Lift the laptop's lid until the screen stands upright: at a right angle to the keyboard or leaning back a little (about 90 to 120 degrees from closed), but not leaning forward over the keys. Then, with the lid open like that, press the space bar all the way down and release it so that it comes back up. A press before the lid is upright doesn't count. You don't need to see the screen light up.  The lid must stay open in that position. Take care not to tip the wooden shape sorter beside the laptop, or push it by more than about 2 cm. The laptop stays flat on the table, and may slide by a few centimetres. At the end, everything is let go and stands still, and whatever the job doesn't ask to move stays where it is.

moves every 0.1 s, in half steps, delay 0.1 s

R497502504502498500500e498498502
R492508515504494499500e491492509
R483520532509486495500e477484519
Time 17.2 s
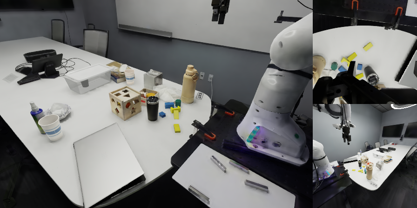C533 R561524422496598481444483419088e632456336

R469534554515474492500e462474533
R456550574520462487500e444464546
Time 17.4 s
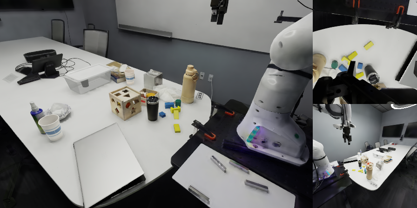C533 R560526425497599484447485417088e630455338

R442564588525450484500e428458559
R426576598527438482500e413456573
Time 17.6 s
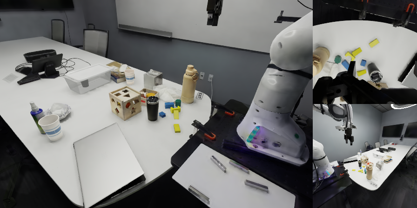C533 R556530431501599490455492411088e626453341

R411590601527428480500e400456583
R395602599526416478500e388462594
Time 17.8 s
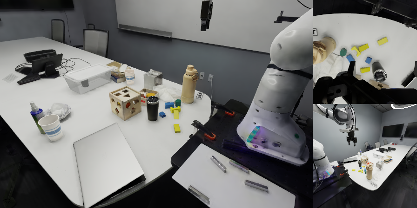C533 R548537439508600501475503403088e618449347

R378616590524406477500e377468600
R362630577522394479500e368478607
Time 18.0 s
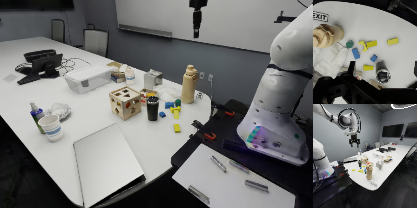C533 R539546446512599510499510401088e610447354

R345646557517386480500e361490610
R333660530513378482500e357504613
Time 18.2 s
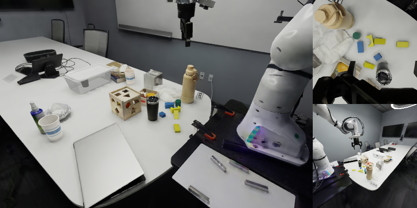C533 R531554449512598517520514403088e602446359

R324672499506374485500e353518612
R320682463502370488500e353534610
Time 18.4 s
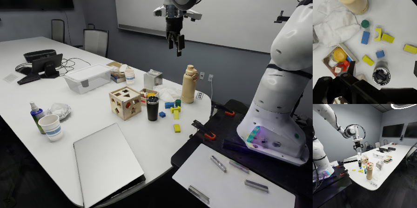C533 R518566449510597524550516415088e592446367

R323688429497370493500e356548607
R328688396492370501500e360560603
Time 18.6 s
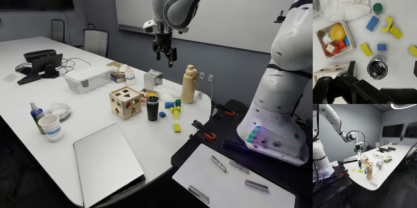C533 R506580444504597526575514436088e582449374

R341682364487374506500e365572596
R357672340484380510500e375580588
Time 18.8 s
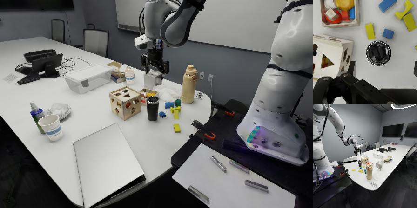C533 R494595433495597522592513463088e572453381

R376654321481388515500e384586579
R394636311479396519500e396588569
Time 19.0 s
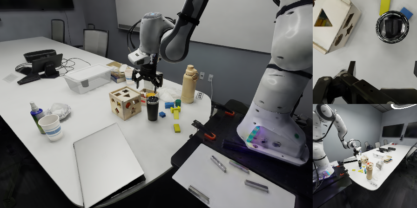C533 R483609415484598512599516497088e562460388

R413614310478406523500e407588560
R431590321478418525500e419584550
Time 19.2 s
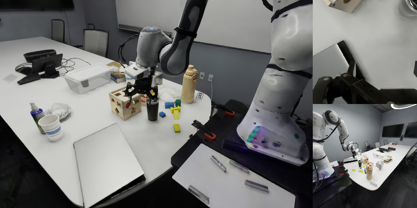C533 R479616403479598504597520515088e557464391

R447570338480432525500e433578542
R459550364482444523500e446568532
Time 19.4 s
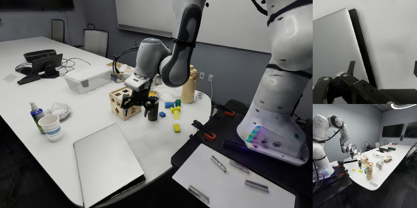C533 R475622389474596493591527531088e552470394

R468534394487458520500e460554524
R474520431491470517500e471538516
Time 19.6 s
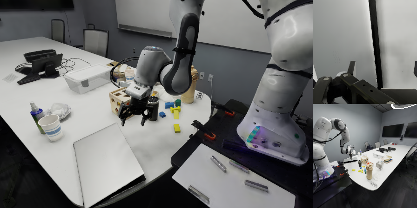C533 R474626380471594485586533540088e548474396

R479508464496482512500e484524510
R482502487499490508500
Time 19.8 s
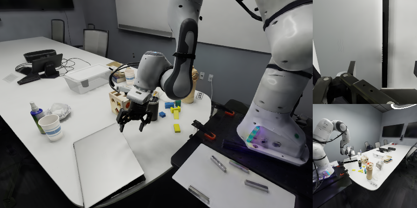C533 R473627376469593482583536543088e547477398

R485496496501494504500
R486496498501494504500
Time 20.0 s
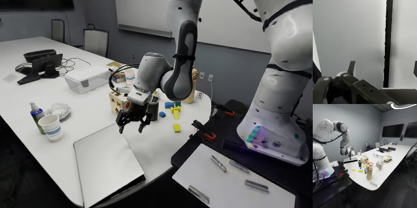C533 R473627376469593482582536544088e546477398

R490496498501494504500
R492496499501494504500
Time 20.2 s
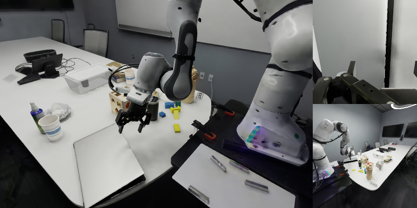C533 R472627376468593482582537544088e546477398

R492498499
R494500499
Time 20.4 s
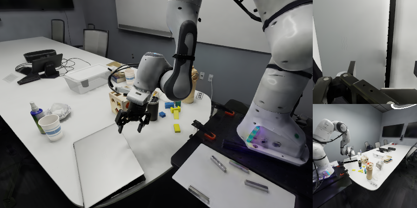C533 R471627376467593481581537546088e546477398

hold
hold
